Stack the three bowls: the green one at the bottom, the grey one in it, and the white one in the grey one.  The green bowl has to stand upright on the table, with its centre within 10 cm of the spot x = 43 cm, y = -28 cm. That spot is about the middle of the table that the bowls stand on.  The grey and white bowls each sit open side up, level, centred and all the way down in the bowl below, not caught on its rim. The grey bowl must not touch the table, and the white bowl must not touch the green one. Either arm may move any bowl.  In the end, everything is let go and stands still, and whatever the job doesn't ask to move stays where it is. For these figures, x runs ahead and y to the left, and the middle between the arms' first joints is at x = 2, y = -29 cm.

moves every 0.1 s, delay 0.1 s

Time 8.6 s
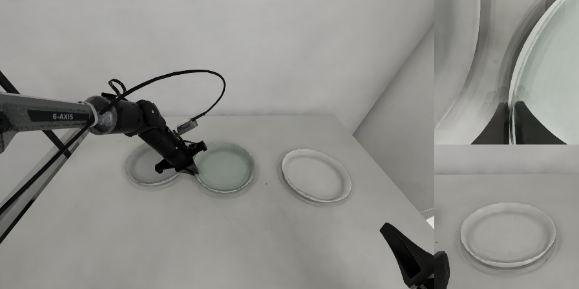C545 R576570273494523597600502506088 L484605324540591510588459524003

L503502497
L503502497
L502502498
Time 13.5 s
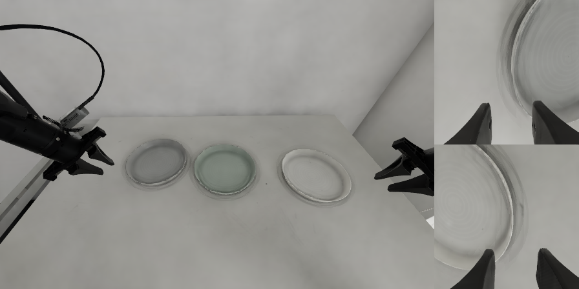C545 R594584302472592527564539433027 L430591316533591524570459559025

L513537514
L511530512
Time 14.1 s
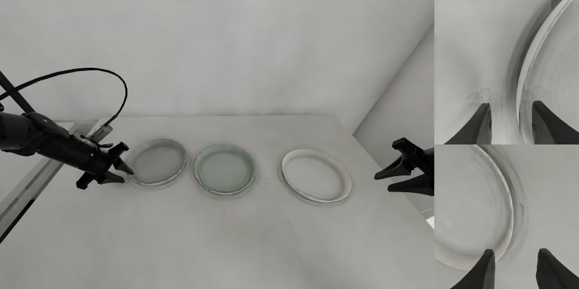C545 R594584302472592527564539433027 L435606321533591524569459560025

L501502502
L501500502
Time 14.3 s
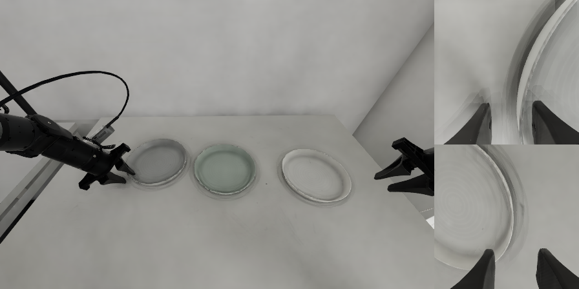C545 R594584302472592527564539433027 L436607321533591524569459560025

hold
hold
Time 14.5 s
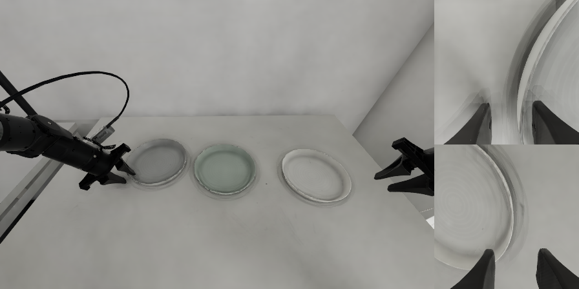C545 R594584302472592527564539433027 L436607321533591524569459560025

L501498501
L501498501
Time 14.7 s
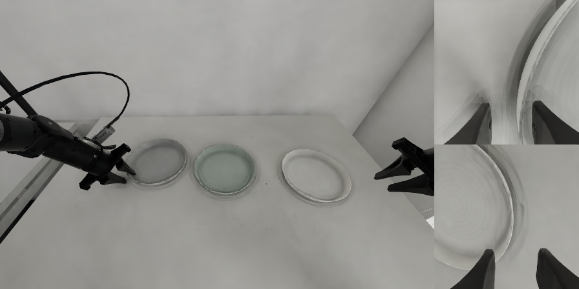C545 R594584302472592527564539433027 L436607321533591524569459559025

hold
hold
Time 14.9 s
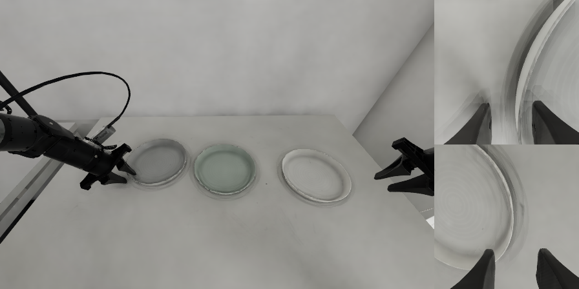C545 R594584302472592527564539433027 L436607321533591525569459559025

hold
hold
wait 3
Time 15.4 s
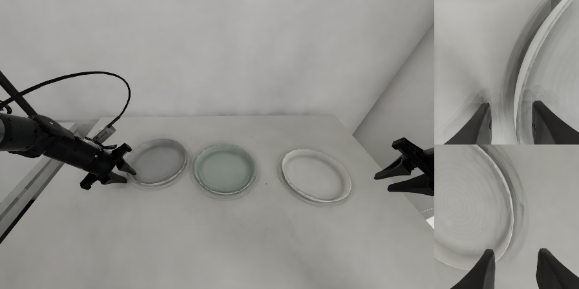C545 R594584302472592527564539433027 L436607321533591525570459559025

hold
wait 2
L499500500500500500475
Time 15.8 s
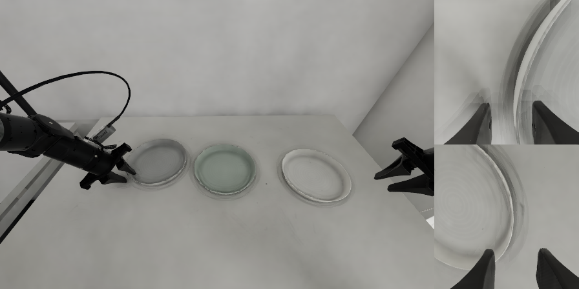C545 R594584302472592527564539433027 L436607321533591525570459559025

L500500500500500500475
L500500500500500500489
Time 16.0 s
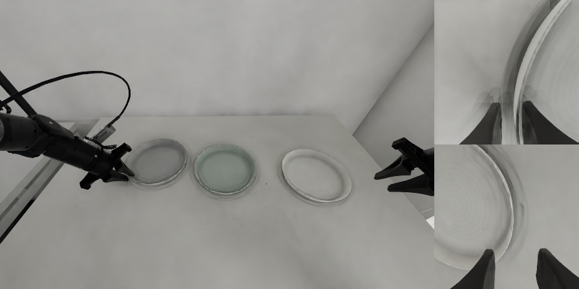C545 R594584302472592527564539433027 L436607321533591525570459559007

hold
hold
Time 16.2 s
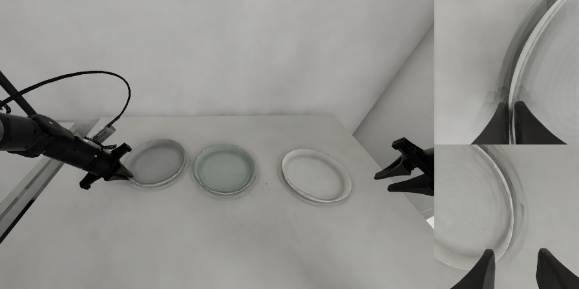C545 R594584302472592527564539433027 L436607321532591525570459558003

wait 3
L500497500
L501493500
L502480500
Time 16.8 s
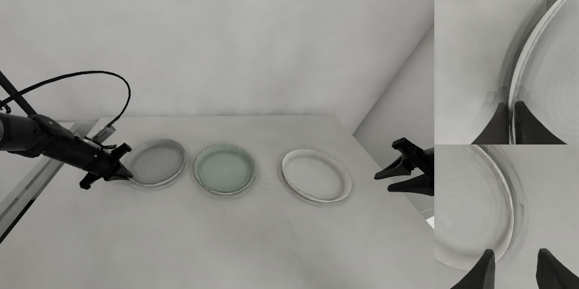C545 R594584302472592527564539433027 L436607321532591525570459559003

L503467501500502500499
L528465502501508499499
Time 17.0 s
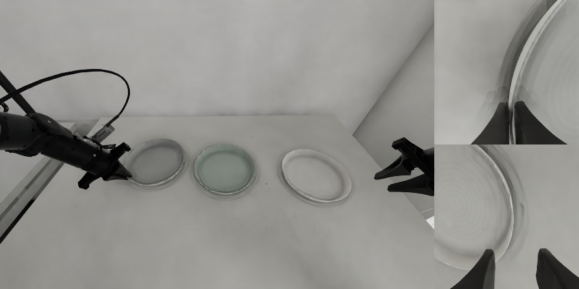C545 R594584302472592527564539433027 L436605321532592525570460559003

L550468504501513499499
L569479503501518499499
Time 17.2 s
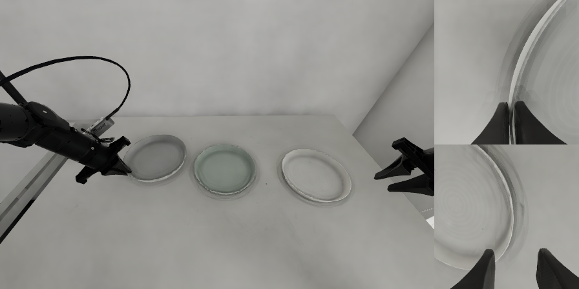C545 R594584302472592527564539433027 L440600321533592523572460556003

L576485502500521500499
L577490503501521500499
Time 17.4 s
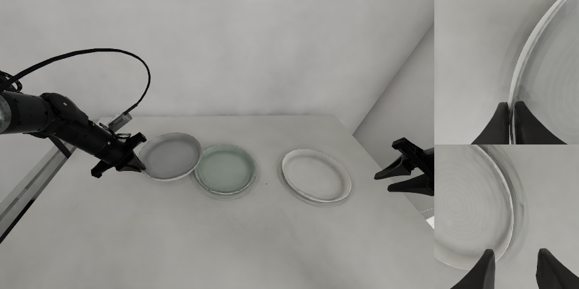C545 R594584302472592527564539433027 L451597321535592520578460548003

L577494503500521500499
L568497503500517499499
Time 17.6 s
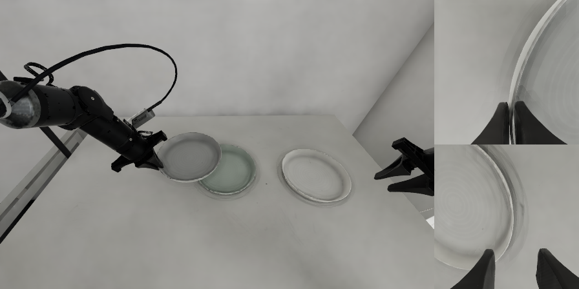C545 R594584302472592527564539433027 L464596322537592515584460537003

L560498503500513499499
L542498504501508499499
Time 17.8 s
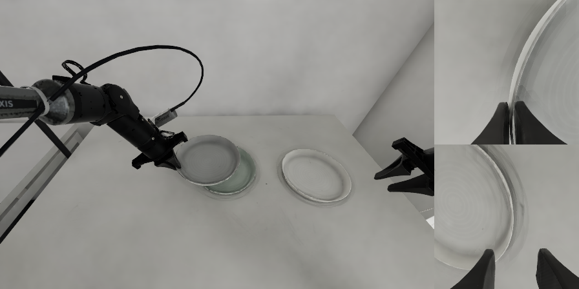C545 R594584302472592527564539433027 L475596322538592511587460529003

L529498504501504500499
L515497504
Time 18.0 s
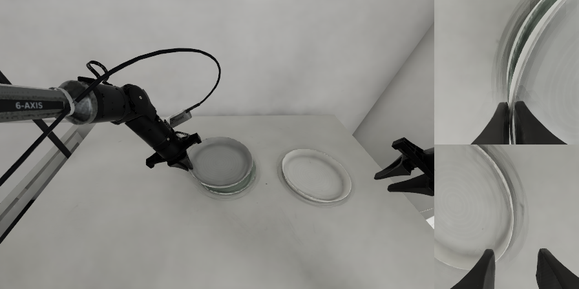C545 R594584302472592527564539433027 L482597322539592508588460525003

L507495505
L503494505
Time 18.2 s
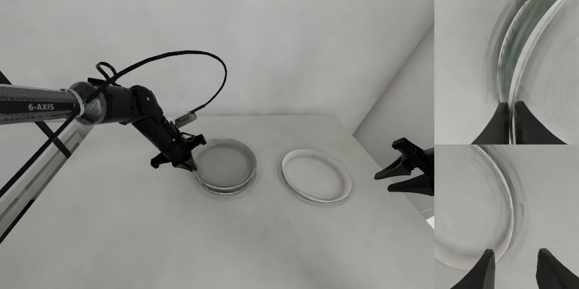C545 R594584302472592527564539433027 L484598321538592508589461525003

L503493505
L503493505
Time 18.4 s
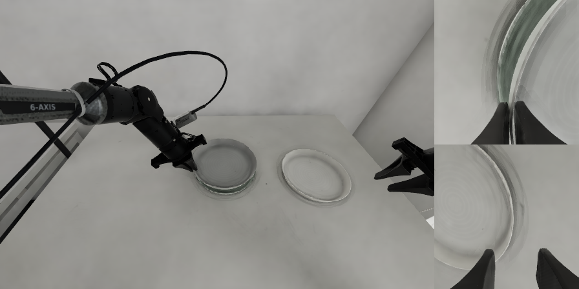C545 R594584302472592527564539433027 L484598321538592508589461525003

L503493505
L502494504
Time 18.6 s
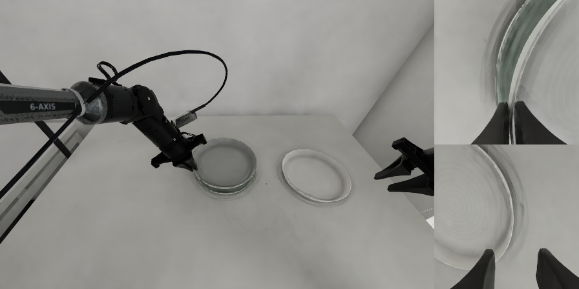C545 R594584302472592527564539433027 L484598322538592508589461524003

L501496502
L501498501
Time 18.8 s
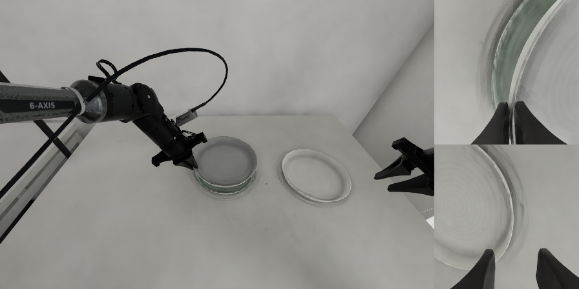C545 R594584302472592527564539433027 L484597322539592508589461524003

L501498501
hold
